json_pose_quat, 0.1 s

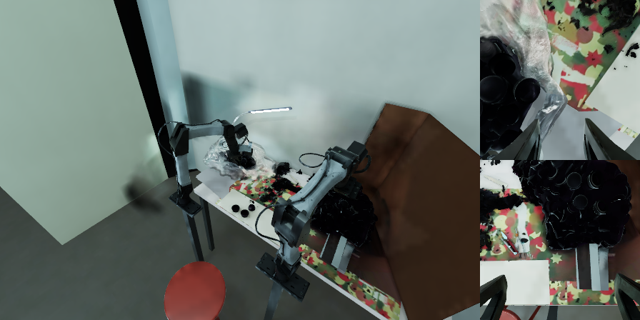R 279 -351 326, 49 1 -87, 1 -100 -1, 98. L 324 170 182, 20 -20 -96, -83 -56 -6, 40. Camera -382 -388 881, 63 49 -61, 62 -79 0
{"right": {"position": [0.279, -0.351, 0.326], "rotation": [0.006, -0.967, -0.002, -0.255], "gripper": 0.098}, "left": {"position": [0.324, 0.170, 0.182], "rotation": [0.041, 0.872, -0.468, 0.138], "gripper": 0.040}}

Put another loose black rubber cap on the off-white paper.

{"left": {"position": [0.380, 0.209, 0.191], "rotation": [0.054, 0.841, -0.515, 0.156], "gripper": 0.046}}
